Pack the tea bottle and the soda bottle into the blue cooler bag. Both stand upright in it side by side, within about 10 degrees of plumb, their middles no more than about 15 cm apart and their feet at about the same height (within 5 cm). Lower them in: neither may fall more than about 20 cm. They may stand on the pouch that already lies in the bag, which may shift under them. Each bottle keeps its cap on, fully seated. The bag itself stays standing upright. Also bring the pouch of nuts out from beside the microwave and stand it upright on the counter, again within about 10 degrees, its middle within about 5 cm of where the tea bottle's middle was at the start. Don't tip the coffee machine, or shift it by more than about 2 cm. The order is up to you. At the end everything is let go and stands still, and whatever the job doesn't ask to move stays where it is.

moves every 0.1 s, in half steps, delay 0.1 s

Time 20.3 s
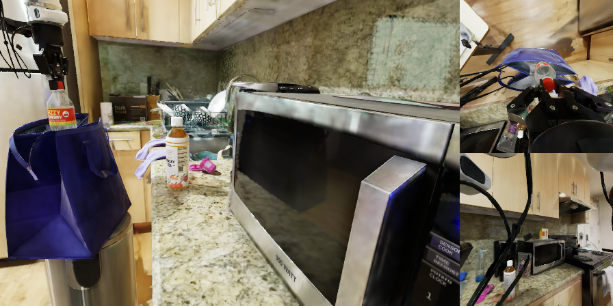C516 R372512447503600500493500600030e366447327

R502634485
R500626500
R499624517
R500624529
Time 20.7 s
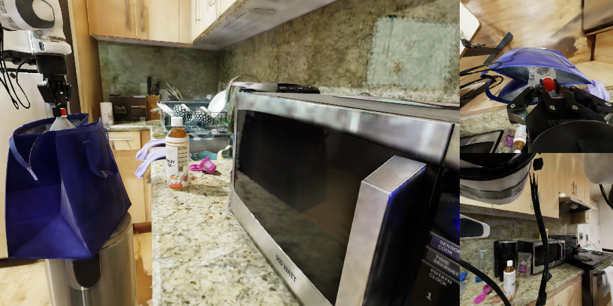C516 R371531447503600500493500600030e367448328

R500624535
R500618535
R499608534
R500592529
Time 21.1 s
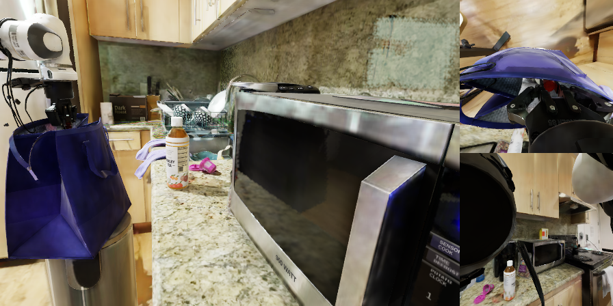C516 R371549451502600499493501600030e368454334

R501580527
R502566520
R501558516
R501546512
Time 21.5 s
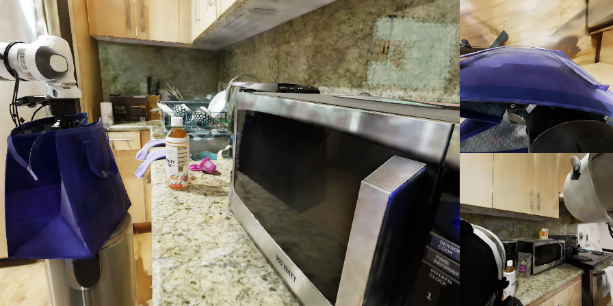C516 R371560454502600499494501600030e368459339

R501536510
R502526506
R501522504
R501520504
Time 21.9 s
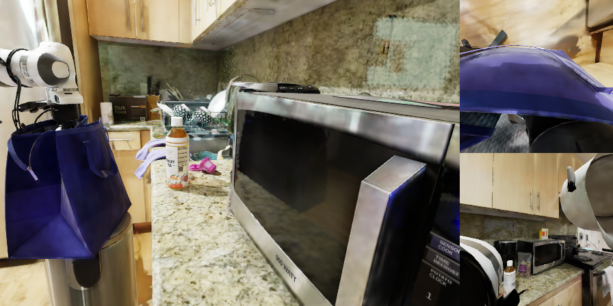C516 R371562455502600500494500600030e368461340

R501518502
R501518502
R501516502
R501514502
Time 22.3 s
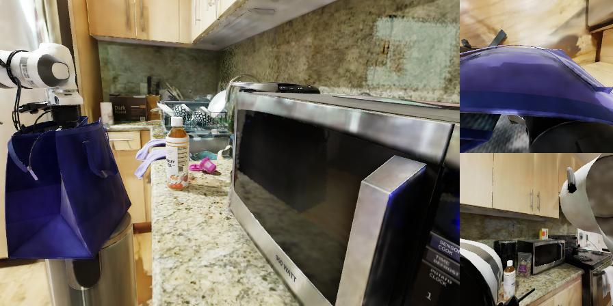C516 R371564455503600500495500600030e368461340

R500508500
R500508500
R502506499
R500506500
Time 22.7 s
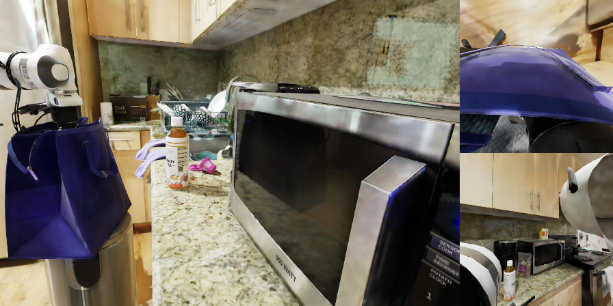C516 R371564455503600500495500600030e368461340

R499506498
R499506498
R499504498
R499504498
R499504498
R499504498
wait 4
R499504498500500500516
R499504498500500500516
R499504498500500500516
R499500498500500500508
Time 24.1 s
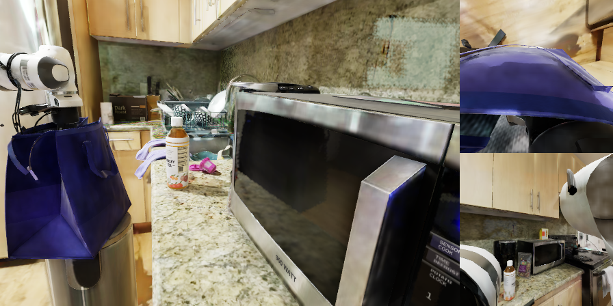C516 R371565455503600500495500600046e368462341

R499494498
R499492498
R499490498
R499490498
R499490498
R499492498
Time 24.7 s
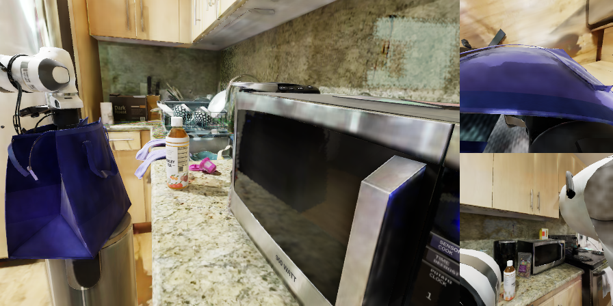C516 R371566455503600500495500600046e368462341

R499494498
R499484496
R499474496
R496444495
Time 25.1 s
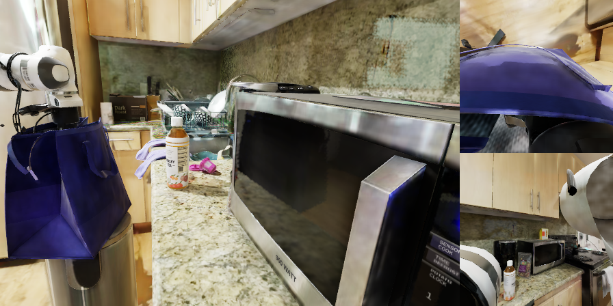C516 R371564456504600501495499600046e368461340

R496416493
R498386484
R498366478
R502348464
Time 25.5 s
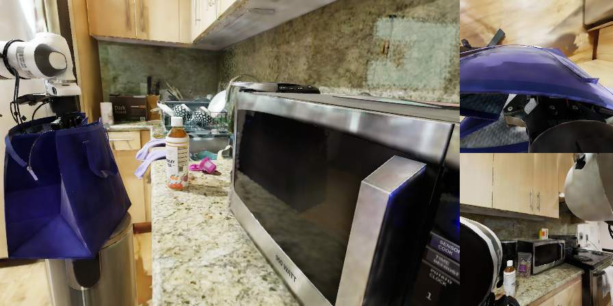C516 R371551456505600502495498600046e367457337

R505336453
R528346451495500505500
R551358452495498505500
R595384461496498507500
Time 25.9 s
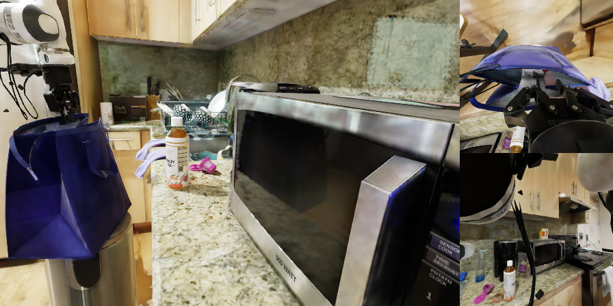C516 R374528451507600502497498600046e367450331

R626404468496496507500
R649428468496500509506
R657444466496502509506
R656464458497506511507
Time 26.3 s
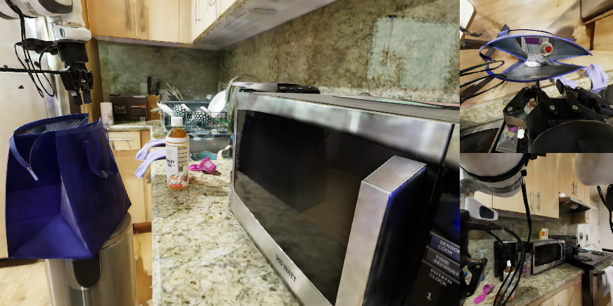C516 R396515447507600502499499600052e371447327

R653476452497508511500
R652488449498510513500
R651494447498510513500
R651498447499510513505
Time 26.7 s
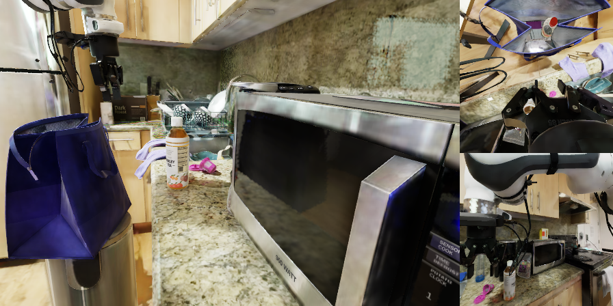C516 R422513439506600500507499600054e378448325

R652500450499512513505
R651508453499510513505
R649514455499506513500
R637520463501502510500
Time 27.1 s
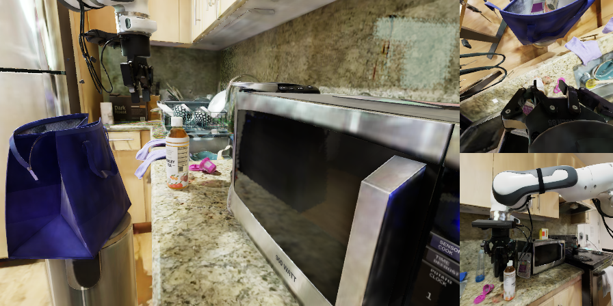C516 R447513430504600500515500599061e386451324

R626524468501498510500
R600524478500496508500
R581522483500494508500
R556514490502494508500
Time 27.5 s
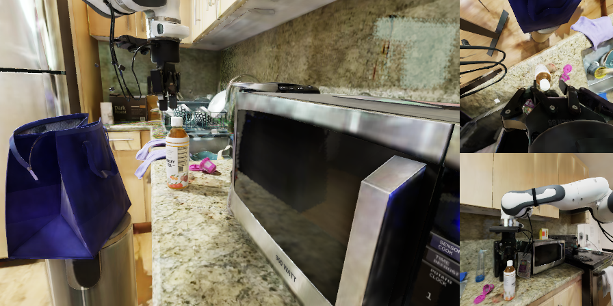C516 R465518424504600499517500599061e393456326

R536508496502494508500
R518502499502494508500
R507498502502494508500
R501496502502494508500
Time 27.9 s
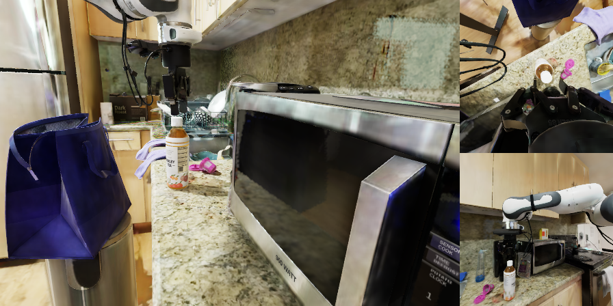C516 R470519423504600499517500599061e396459327

R498496501503494510500
R498496499501496510500
R498498499500496508500
R502498499502496506500
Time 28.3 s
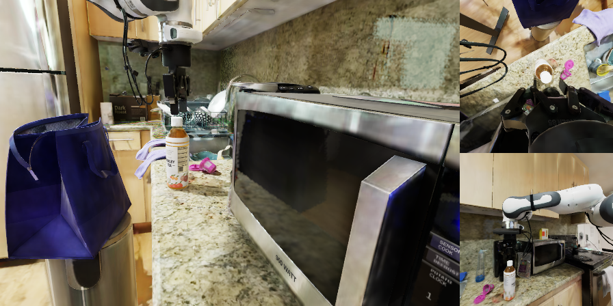C516 R469519423502600499516500599061e397459327

hold
hold
hold
hold
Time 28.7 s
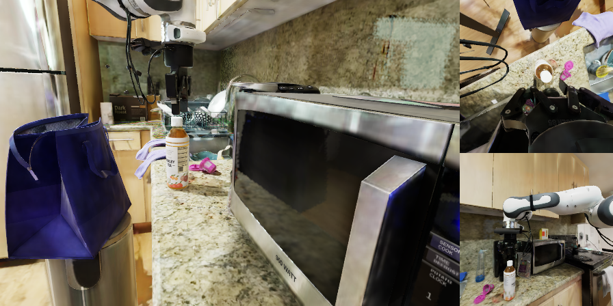C516 R470519423500600500515500599061e398460327

hold
hold
R490508501
R484514501
R485530498
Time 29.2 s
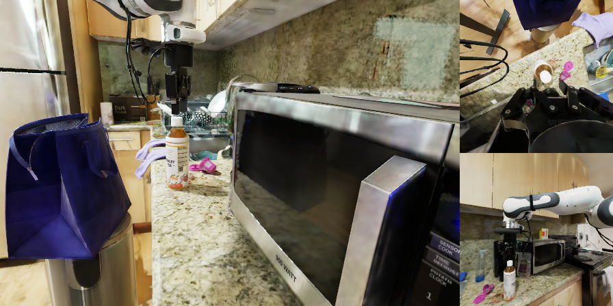C516 R469519424500600500514500599061e398461328

R487542498
R491544498
R493540498
R493528496
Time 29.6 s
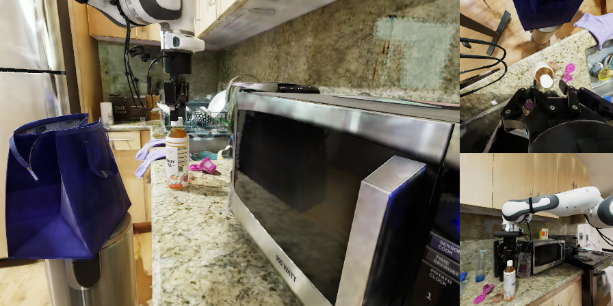C516 R468525424499600499514501599061e398461328

R495518495
R495510495501502498460
R495504495501502498460
R495500497501502498460
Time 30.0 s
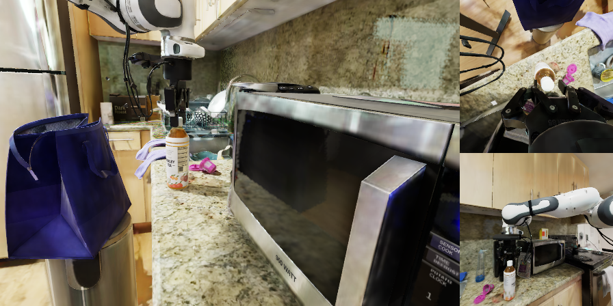C516 R468527424498600499514501599047e398461328

R495500497501502498460
R495500497501502498462
R495500497501502498469
R495500497501502498469
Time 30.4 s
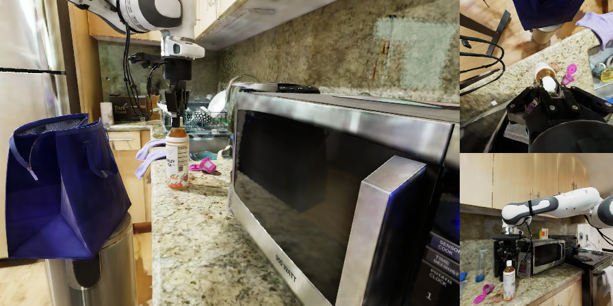C516 R468527424499600499514501599031e397460327

R495500495501502498469
R495500497
R495500497
hold
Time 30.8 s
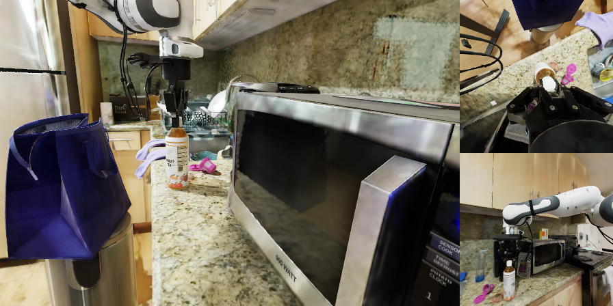C516 R468527424499600500514500599031e397459327

hold
R500488500
R498478501
R488444501
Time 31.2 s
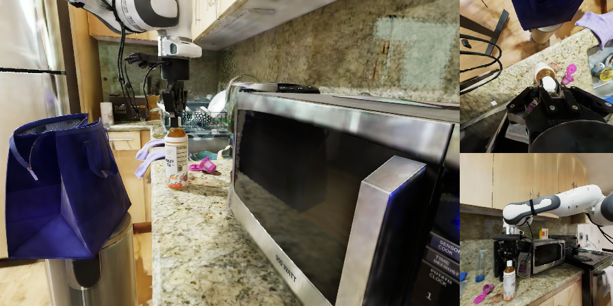C516 R467527424500600500515500599031e396457326

R480412502
R454372505
R433342507502500499490
R412332511
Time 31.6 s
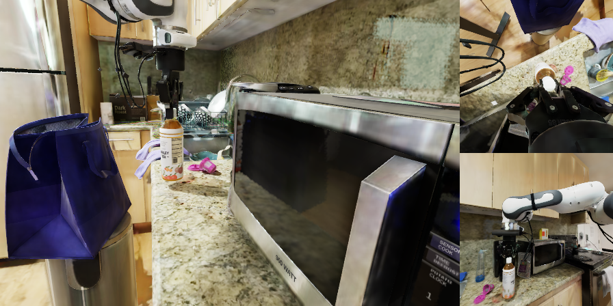C516 R461516424500600501515500599031e393455325

R397334511504500499490
R389344511
R386354510504500499490
R379370514
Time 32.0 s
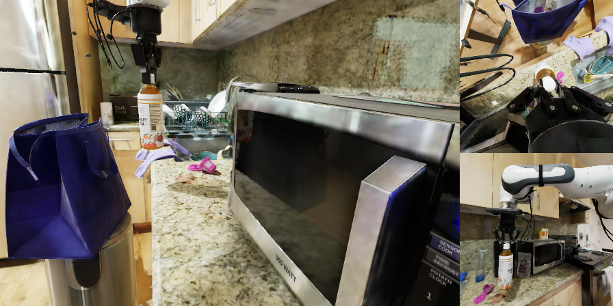C516 R444494427500600503515497599031e386449323

R373384515
R362410520
R353432525
R348458529497500497490
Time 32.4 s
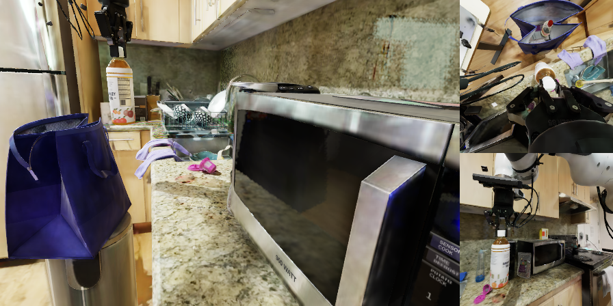C516 R421480430499600504514496599031e379446322

R348478529495500497490
R349490526493500498490
R353496523493502498490
R369496521495502497490
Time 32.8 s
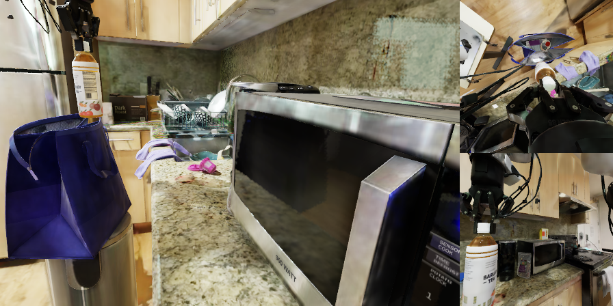C516 R395480436499600503514498599031e371445323

R381494519
R407492516497502497490
R429492514
R458490512
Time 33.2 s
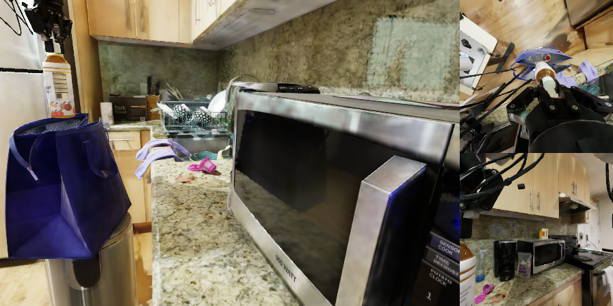C516 R375481439499600501514499599031e366445324

R478490510498500499490
R498488509
R509486508
R513484509
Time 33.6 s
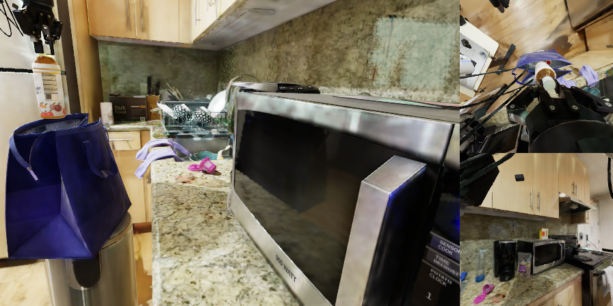C516 R371482439499600500514500599032e364445325

R513482509
R513480509
R513480509
R512478511
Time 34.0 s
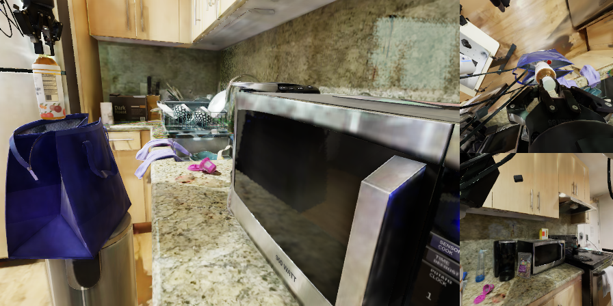C516 R372483439499600498514502599032e365446326

R508474514
R506466515508502500490
R505464509508502500490
R503468503506502500490
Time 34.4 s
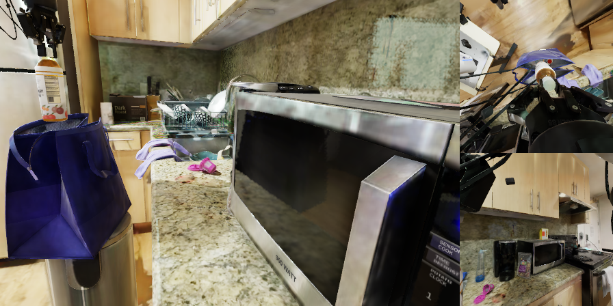C516 R373482440500600498514502599032e365448328

R500478500
R498492501
hold
R498508501
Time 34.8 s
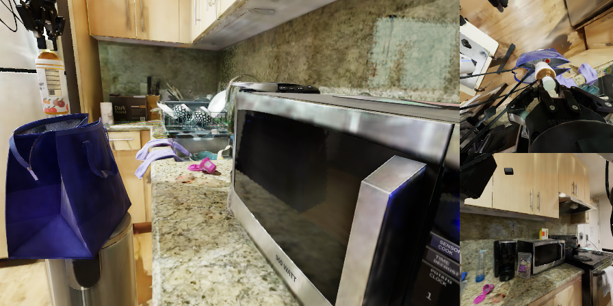C516 R373478440499600500515500599032e365448328

R500508500
R500506500
hold
hold
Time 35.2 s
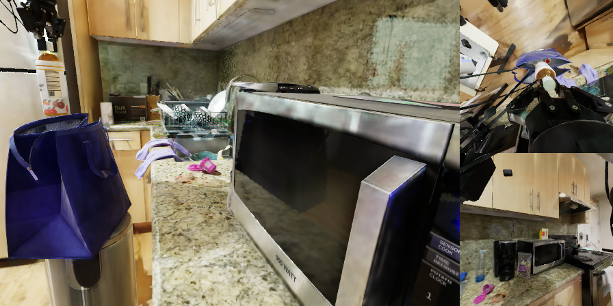C516 R373480441499600500515500599032e365448329

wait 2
R499510498
R500522500501500498490
R500550500
R501574498501500496490
R502600491
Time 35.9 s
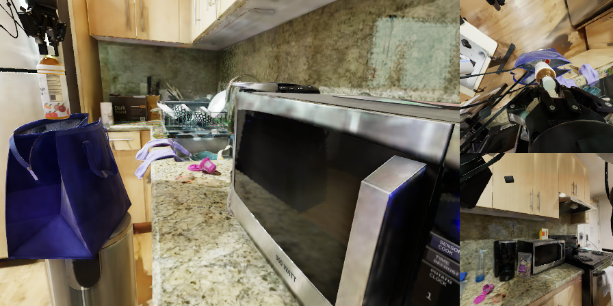C516 R372485442500600500515500599032e365447328

R504618484
R506626476
R506628469
R503626460
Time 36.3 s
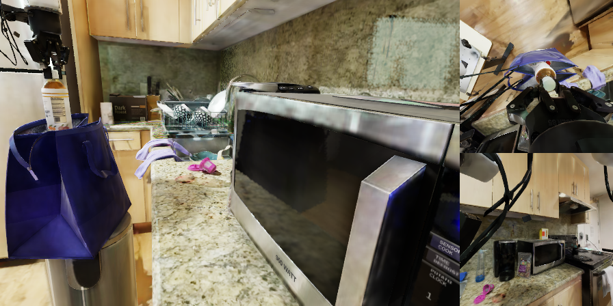C516 R372504444500600499514501599032e365445325

R499624454
R499622452
R497620453
R500620456
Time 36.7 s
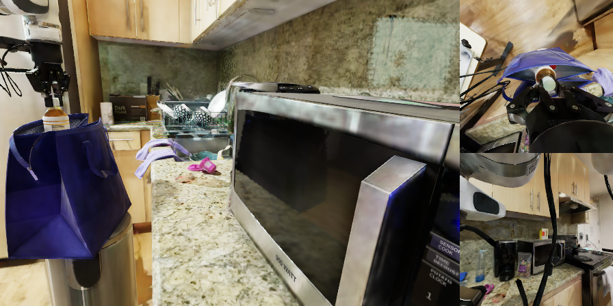C516 R371524440501600499514501599032e365443322

R502618464
R506614469
R508610477
R510610485
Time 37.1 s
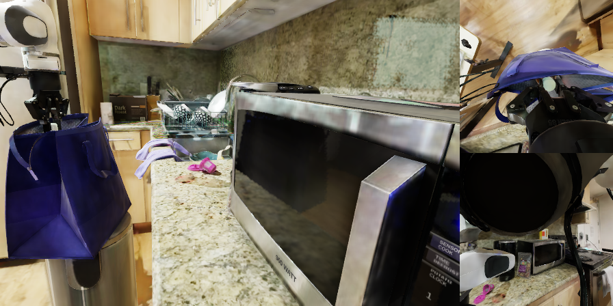C516 R369542437500600499514501599032e365443322

R510612491
R511600495
R510588497
R510570499
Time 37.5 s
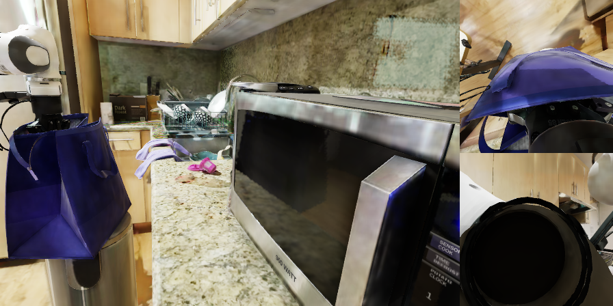C516 R369558436500600499515501599032e365445325

R510556499
R510542499
R512538497
R511530495
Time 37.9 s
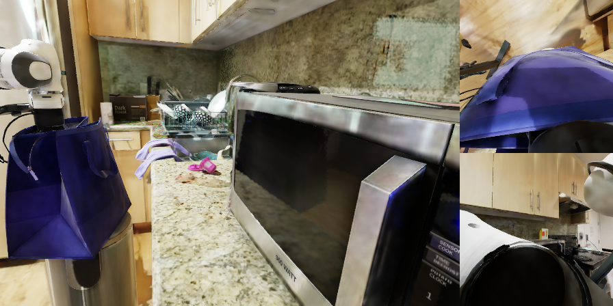C516 R369564436500600500515500599032e366448328

R511524495
R511520495
R511516495
R511516495
